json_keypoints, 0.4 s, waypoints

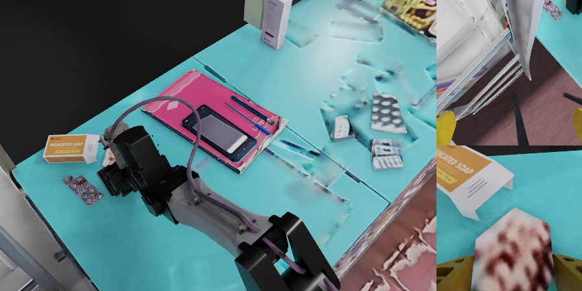R 561 139 14, 66 51 -55, 61 -79 0, 61. L 273 351 307, 43 -1 -90, -1 -100 1, 94. Camera 68 -33 698, 61 -4 -79, -7 -100 0
{"right": {"points": [482.5, 77.7, 80.8, 536.7, 170.8, 14.4, 586.1, 107.2, 14.4]}, "left": {"points": [221.6, 352.5, 415.1, 272.8, 294.1, 307.3, 273.4, 408.5, 306.3]}}

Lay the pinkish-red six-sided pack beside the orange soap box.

{"right": {"points": [487.6, 74.3, 83.6, 542.9, 166.1, 18.1, 589.4, 108.2, 18.3]}, "left": {"points": [221.6, 352.5, 415.2, 272.8, 294.0, 307.3, 273.4, 408.4, 306.3]}}
